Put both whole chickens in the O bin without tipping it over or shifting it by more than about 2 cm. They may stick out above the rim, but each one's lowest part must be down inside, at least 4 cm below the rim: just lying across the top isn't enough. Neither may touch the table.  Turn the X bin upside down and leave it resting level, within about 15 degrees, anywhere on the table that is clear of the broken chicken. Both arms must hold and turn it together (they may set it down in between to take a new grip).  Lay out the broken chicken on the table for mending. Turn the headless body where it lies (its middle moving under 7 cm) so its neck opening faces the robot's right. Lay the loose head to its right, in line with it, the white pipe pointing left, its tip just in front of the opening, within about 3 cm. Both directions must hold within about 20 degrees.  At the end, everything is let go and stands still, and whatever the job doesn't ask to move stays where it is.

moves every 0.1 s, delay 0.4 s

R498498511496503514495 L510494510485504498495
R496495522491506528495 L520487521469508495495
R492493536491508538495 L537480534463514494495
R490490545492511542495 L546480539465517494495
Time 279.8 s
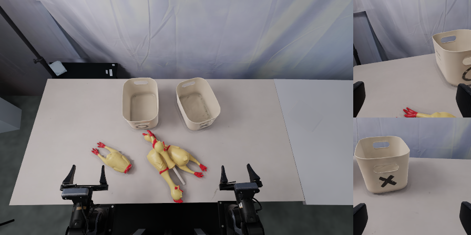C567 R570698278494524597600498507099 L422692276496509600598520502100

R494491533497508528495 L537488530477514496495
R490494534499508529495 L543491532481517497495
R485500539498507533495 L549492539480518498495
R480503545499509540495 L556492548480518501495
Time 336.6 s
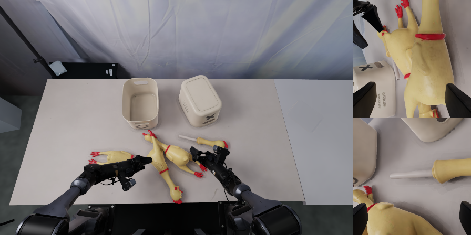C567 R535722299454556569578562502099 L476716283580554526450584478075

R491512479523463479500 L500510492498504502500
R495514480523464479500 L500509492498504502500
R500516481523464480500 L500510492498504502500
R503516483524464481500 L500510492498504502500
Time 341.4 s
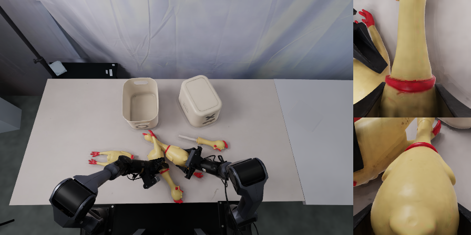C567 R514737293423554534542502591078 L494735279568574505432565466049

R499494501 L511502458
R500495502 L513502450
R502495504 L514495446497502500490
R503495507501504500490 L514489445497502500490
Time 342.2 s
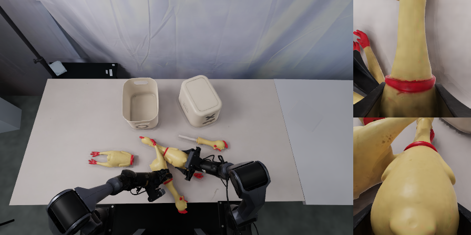C567 R513735291422555530537501593077 L499735265565576508430563466049

R501503504502501500523 L511458523487469480490
R500500503503501501523 L507460529486467479490
R500499504503501500518 L503461534486466479490
R500499503 L499461538487466479490
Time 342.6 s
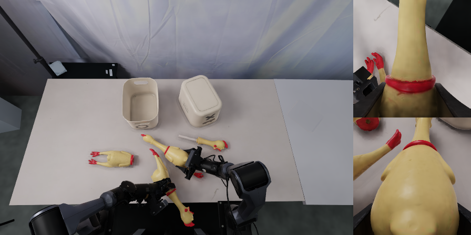C567 R514736292424556533541503591077 L503725256570571509441565451049

R520488493 L496458546488465480490
R538476484 L493455553489465481490
R554473496508507491461 L494450561494470487490
R560479510514512482461 L495446567499475493490
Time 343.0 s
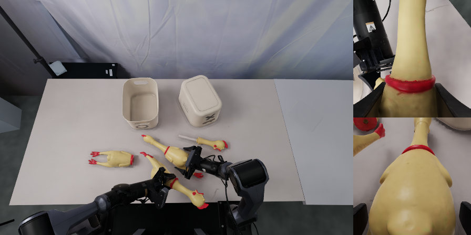C567 R514736293423554534542502591099 L505714265577558527478564426049

R565486528519519473476 L494446570501480499490
R568489538521524469495 L492450570501483502490
R574489534515528468500 L488457570493482500490
R579488528509531468500 L486461569486480497490
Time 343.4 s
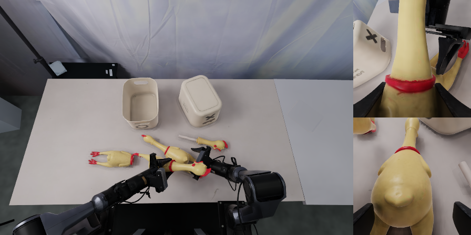C567 R525729293427554541546495589075 L503703282571550550518556419049

R565490512494527472500 L484462567479480491490
R549491502482522476500 L483461565474480485490
R527492497478509480500 L483458561473483479490
R506495493480497485500 L490470537482490484490
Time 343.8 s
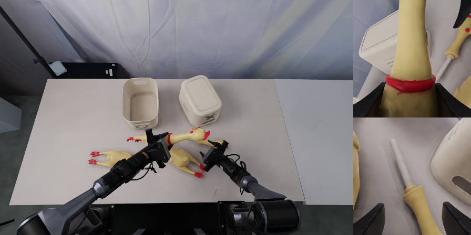C567 R547724305460560569559459569061 L500688306558552563535554423049

R490494492477483483500 L490468535482491482490
R484490495469478484500 L488462541481494476490
R486487498462478483500 L483453550478494469490
R491489493459476493500 L477451555484496463490
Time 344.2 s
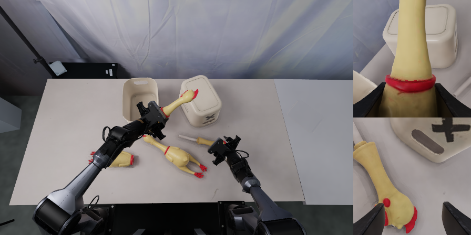C567 R563721309494576564560451564061 L493678329552560561560526424049

R494491487458475503500 L476453555489497460490
R495496485470482506500 L473465558496493460490
R494498486483490505500 L469474560501488462490
R495500489492496503500 L480480539504491475490
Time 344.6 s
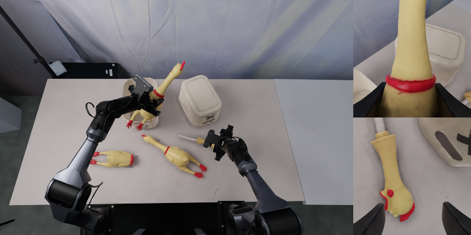C567 R559716311499593537535466587061 L488668346561558554570492429049

R496499492496498502500 L490481519505495487490
R497499494497499502500 L499479502505499495490
R497499494497499502500 L504479496504501497490
R497499494497499502500 L504480495504501498490
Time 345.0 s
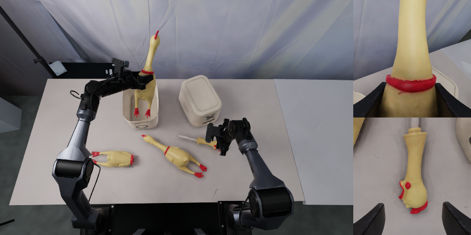C567 R559715310493599508519493598061 L477663367574534559567457440049

R496499494497499502500 L504480495504501498490
R496499494497499501500 L504480495504501498490
R497499494497499501500 L504480495504501498490
R497499494497500501500 L504480495504501498490
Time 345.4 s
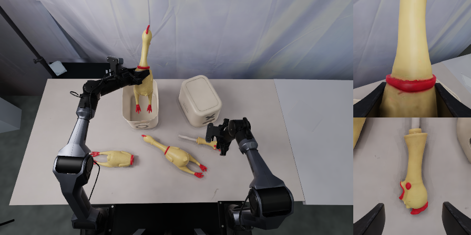C567 R559715310492599508519494598061 L475663371573529562567454443049

R497499494497500501500 L504481496504501498490
R497500494497499501500 L503484496503501498490
R497500494497499501500 L502490497
R497499494 L502495498
R497499494 L501496498
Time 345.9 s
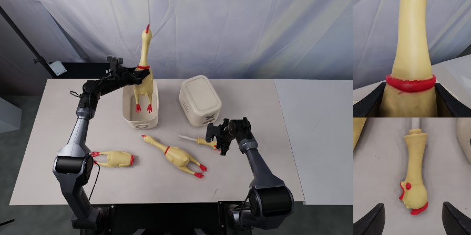C567 R558714310492599508518494598061 L475662371573528562567454442048

R497499494 L501496498
R497499494 L501496498
R497499493 L501496498
R497499493 L502496498
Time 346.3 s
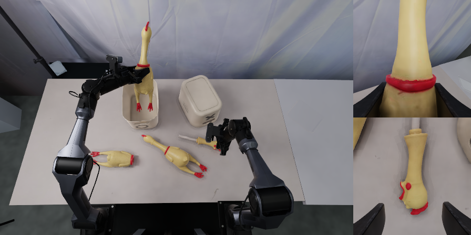C567 R558715310492599508518494598061 L475659370573526563566454441048

R497499495 L501497498
R497499496 L501497498
R497499496 L501498499
R497499496
R497499496
R497499496
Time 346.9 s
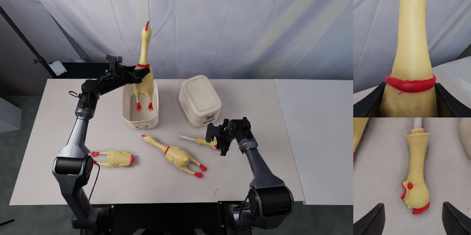C567 R558715309492599506518495598061 L475659370574526563566454441048

R497499496
R497499497
R498499498
R498499499
hold
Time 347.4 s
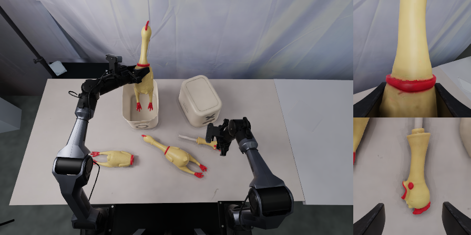C567 R558715309492599506518496598061 L475658370574525563566454441048

hold
L499520501498500500490
L497540503497500500490
L495555506494499500490
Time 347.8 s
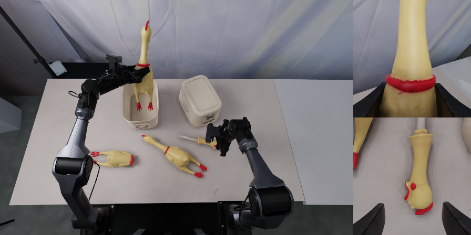C567 R558715308491599505519497598061 L475658370574525563566454441048

L493561510493498500490
L493558513492497500490
L494555513491497501490
L496551513490498501490
L496548513490498501490
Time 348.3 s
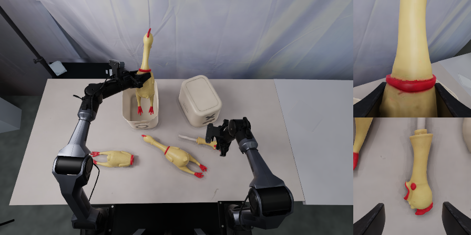C567 R558715308491599505519497598061 L476668370575527561565452441048

L497546514489499501490
L497545514489499502490
L497545513488499503490
L498545511488499503490
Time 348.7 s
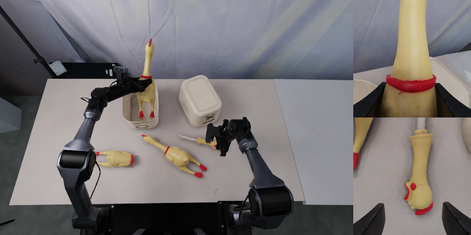C567 R558715308491599505518497598061 L475683373574532559566447446048

L499545510488499502490
L500546510488500502490
L501538506490501501490
L501530502493501501490
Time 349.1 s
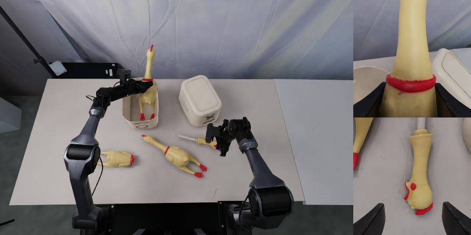C567 R558715308491599505518497598061 L475696377573539557567443453048

L501519499495501501518
L501512498497501501518
L501508498498501501514
L501510497
